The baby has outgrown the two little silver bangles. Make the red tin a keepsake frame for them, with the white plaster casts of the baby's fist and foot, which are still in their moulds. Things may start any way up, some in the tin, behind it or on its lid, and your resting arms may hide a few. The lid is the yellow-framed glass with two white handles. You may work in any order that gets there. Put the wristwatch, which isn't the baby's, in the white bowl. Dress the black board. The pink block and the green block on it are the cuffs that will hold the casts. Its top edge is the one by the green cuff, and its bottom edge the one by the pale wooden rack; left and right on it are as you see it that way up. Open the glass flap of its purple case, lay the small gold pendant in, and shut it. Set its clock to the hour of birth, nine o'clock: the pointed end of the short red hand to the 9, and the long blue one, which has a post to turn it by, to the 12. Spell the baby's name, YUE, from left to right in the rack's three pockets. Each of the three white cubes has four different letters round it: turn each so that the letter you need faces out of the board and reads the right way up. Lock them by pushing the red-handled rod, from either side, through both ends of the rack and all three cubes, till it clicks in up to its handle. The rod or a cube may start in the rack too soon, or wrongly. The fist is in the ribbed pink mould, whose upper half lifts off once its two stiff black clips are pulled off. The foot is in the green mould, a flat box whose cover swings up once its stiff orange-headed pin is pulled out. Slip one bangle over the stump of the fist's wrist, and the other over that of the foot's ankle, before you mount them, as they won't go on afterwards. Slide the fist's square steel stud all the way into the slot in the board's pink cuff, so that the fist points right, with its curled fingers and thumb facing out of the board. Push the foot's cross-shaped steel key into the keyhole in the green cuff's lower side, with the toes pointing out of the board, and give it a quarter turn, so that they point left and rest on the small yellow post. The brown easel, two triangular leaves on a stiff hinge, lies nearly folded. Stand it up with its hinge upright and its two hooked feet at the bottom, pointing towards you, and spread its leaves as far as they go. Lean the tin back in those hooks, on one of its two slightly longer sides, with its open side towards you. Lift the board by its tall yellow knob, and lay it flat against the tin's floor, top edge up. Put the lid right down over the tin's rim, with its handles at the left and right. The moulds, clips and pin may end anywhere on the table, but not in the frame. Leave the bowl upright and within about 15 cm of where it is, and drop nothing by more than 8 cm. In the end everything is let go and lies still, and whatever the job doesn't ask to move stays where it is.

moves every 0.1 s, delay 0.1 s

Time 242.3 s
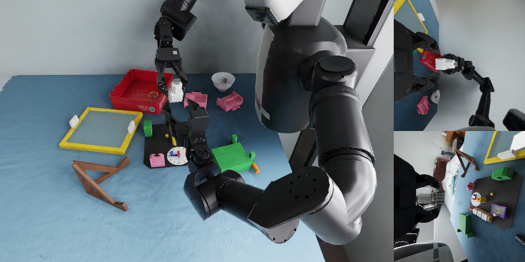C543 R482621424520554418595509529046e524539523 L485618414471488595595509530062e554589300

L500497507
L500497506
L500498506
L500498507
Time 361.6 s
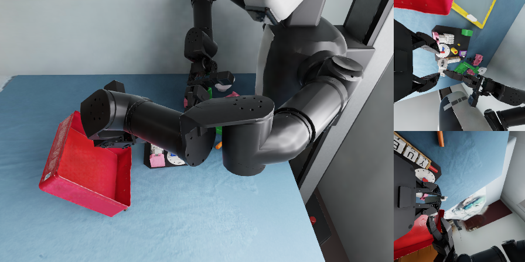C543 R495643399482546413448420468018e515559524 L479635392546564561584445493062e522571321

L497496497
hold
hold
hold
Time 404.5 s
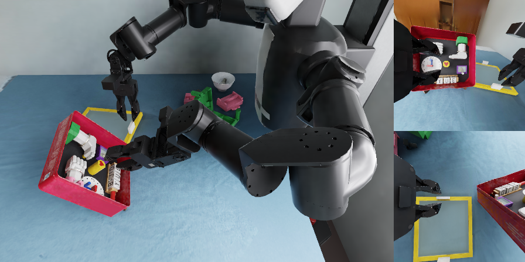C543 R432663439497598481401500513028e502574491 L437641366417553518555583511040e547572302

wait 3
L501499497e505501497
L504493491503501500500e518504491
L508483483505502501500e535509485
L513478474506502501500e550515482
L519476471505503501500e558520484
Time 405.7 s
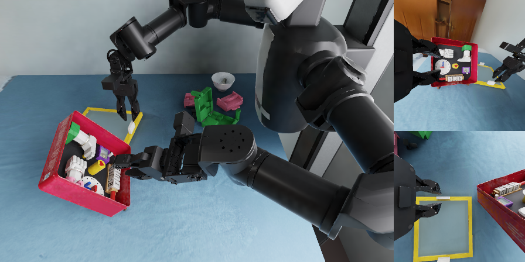C543 R432663439497598481401500513028e502574491 L451630351420552529557581512040e579584295

L515495490e526516504
L505496496e511507502
L501497500
hold
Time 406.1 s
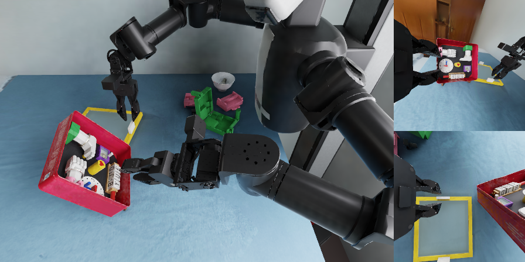C543 R432663439497598481401500513028e502574491 L456629347420551530557582512040e589590296

hold
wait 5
R501508498
R501516496
R502518495
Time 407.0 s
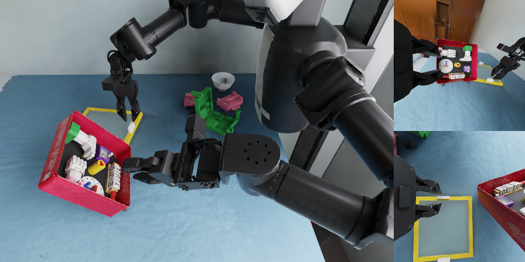C543 R432665439497598481401500513028e501574491 L456629347419551530556582511040e589590296

R501514496
R500512497
R500512497
R500509498
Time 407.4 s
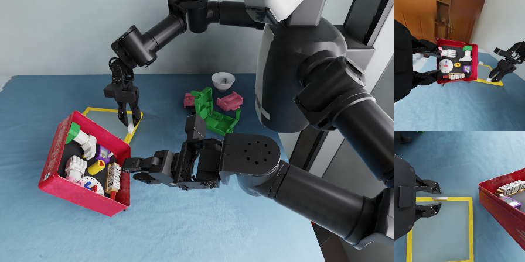C543 R433671438497598481401500513028e501578489 L456629347419551530556582511040e589590296

R500506499
R499502499500501500472
R500501499500500500472
R500500499500500500481
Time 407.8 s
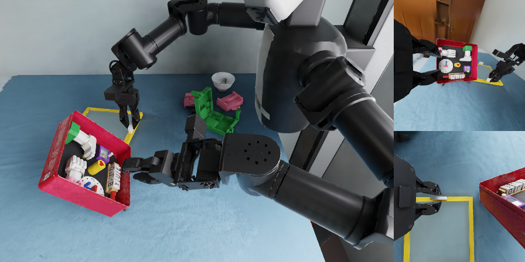C543 R432673438497598481401500513015e501579488 L456629347419551530556582511040e589590296

R500500499500500500491
R500500499500500500491
R500500499500500500491
R501489503
R503478506
R501470508
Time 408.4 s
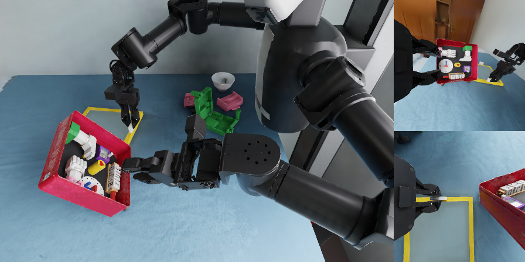C543 R434671438498598482401501514010e501578489 L456629347419551530556582511040e589590296

R500468507
R500480503
R498491500
R499498499
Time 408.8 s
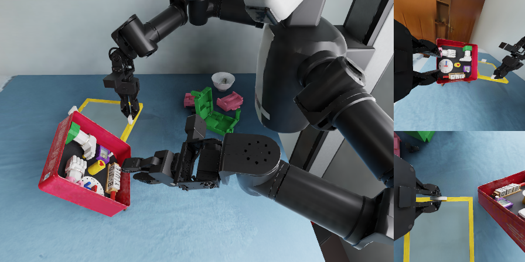C543 R434662441498598481401500514010e502572493 L456629347419551530556582511040e589590296

R499498500
R499498500
R499498500
R499498500
R499498500
R499498500
R499498500
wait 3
L504497498
L509494496
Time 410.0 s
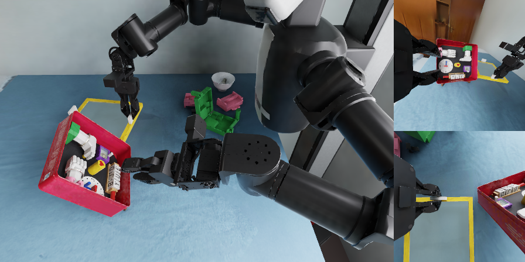C543 R434661440498598481401500514010e502572494 L457629347420551530556582511040e590590296

L511491495
L512492495
L512492495
L507496496
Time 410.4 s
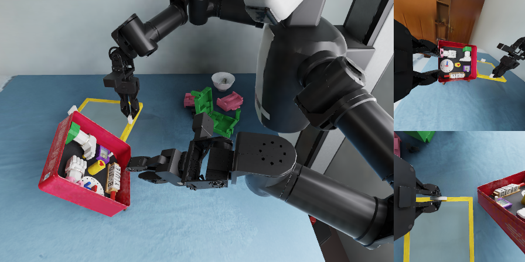C543 R434661440498598481401500514010e502572494 L461626346420551530556582511040e595593297

L501498498
hold
hold
R498480510499493503491
R497459520498487506491
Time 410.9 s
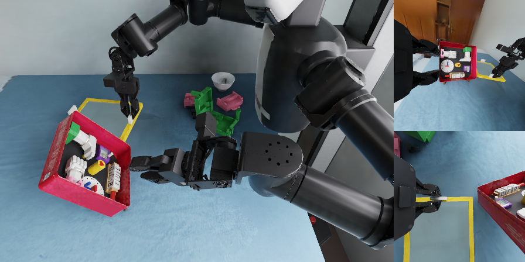C543 R434660441498598481401500511010e502571495 L462625345419551530556582511040e597594298

R494446527499485509491
R497447524500484510491
R500451519501483510491
R499454517501484510491
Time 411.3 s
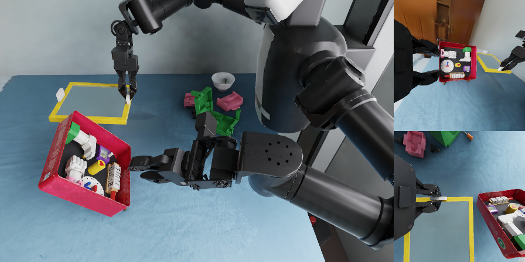C543 R433640450490597478401487489010e508560510 L462625345419551530556582511040e597594298

R499458513502484510491
R499462511503484510491e515478515
R501466506504484510491e514480511
R499468505505485511491
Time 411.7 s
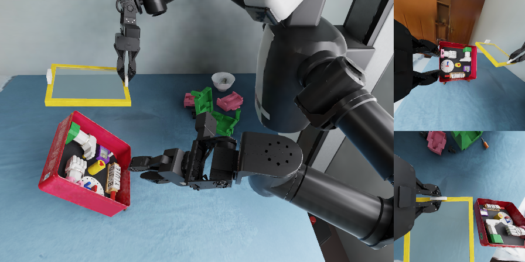C543 R432624454481596477410474466010e514552518 L462625345419551530556582511040e597594298

R500473500505485510491
R501476498506485510491
R501481495507485510491
R501483492507485510491
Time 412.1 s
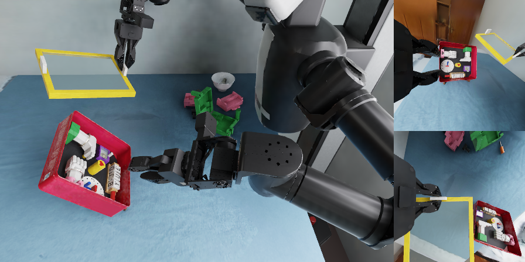C543 R432613454471594479425465445010e518547521 L462625345419551530556582511040e597594298

R501488488507485510491
R501490487507485510491
R502495484508485509491
R501497481508486509491
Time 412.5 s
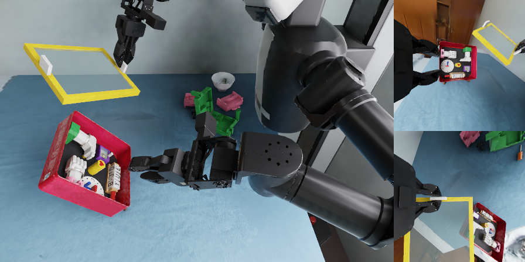C543 R432608449462591482445462426010e519544521 L462625345419551530556582511040e597594298

R501501478508486509491
R501504478509486509491
R502509475509485509491
R502511473509485509491e496490482
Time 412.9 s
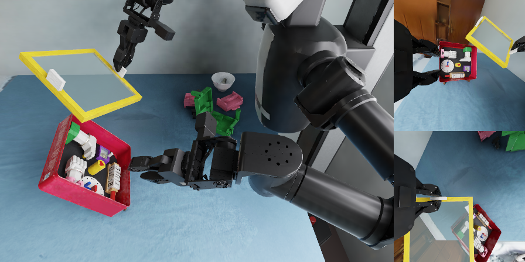C543 R432608440453586483467465413010e518542516 L462625345419551530556582511040e597594298

R502515472510486508491e494491477
R501517471511486508491
R501521470510486508491
R501524471509487507491
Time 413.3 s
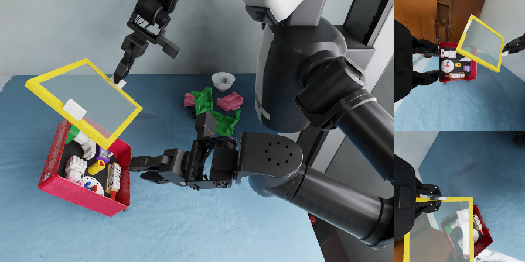C543 R432613428445582484490475404010e515539508 L462625345419551530556582511040e597594298

R501519480506492504491
R500519480506493504491
R498521477507491505491
R501525475507490504491
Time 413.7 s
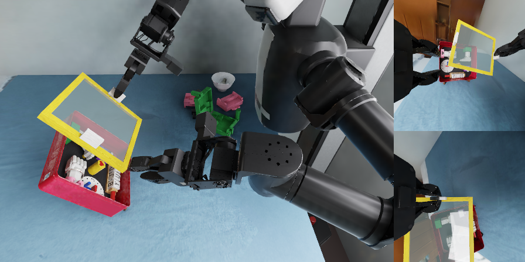C543 R433620418440579484506484401010e512540500 L462625345419551530556582511040e597594298

R499515488504496502491
R499512491503497502491
R497511490503497502491
R500514488503496501491
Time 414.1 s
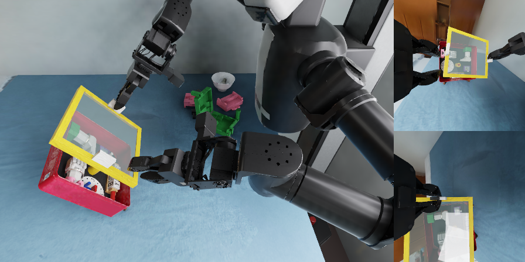C543 R433626412438577483515491402010e510542493 L462625345419551530556582511040e597594298

R498512491503497502491e493513495
R498510494502497502491e493515498
R501509494
R500506495501499500491
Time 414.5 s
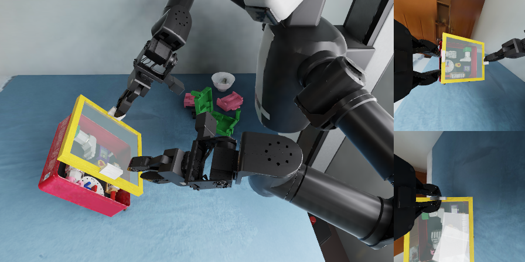C543 R433630408437576483520495402010e508546490 L462625345419551530556582511040e597594298

R499504495501499501491
R499505495502498501491e495511500
R499506496e495514501
R500507496500499500491
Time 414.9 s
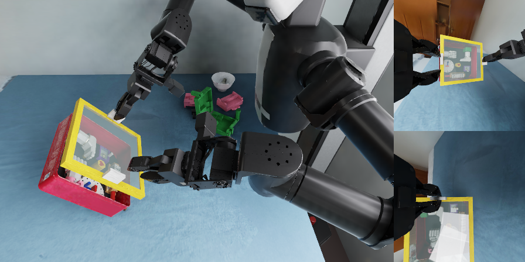C543 R432632406437576483523497403010e507548489 L462625345419551530556582511040e597594298

R500503498
hold
hold
hold
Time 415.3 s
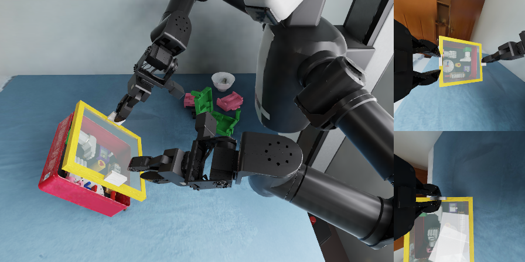C543 R433633405437575482524497403010e506550489 L462625345419551530556582511040e597594298

hold
R497502499
R494503499
R492503499499500500491
R493504500e496511503
R491506500e496514502
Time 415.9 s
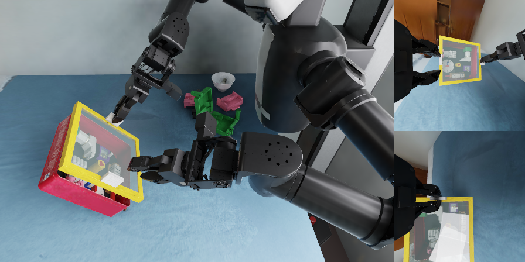C543 R430633405437575482524496403010e506551488 L462625345419551530556582511040e597594298

R490508498
R495506497
R501505496
R503505497
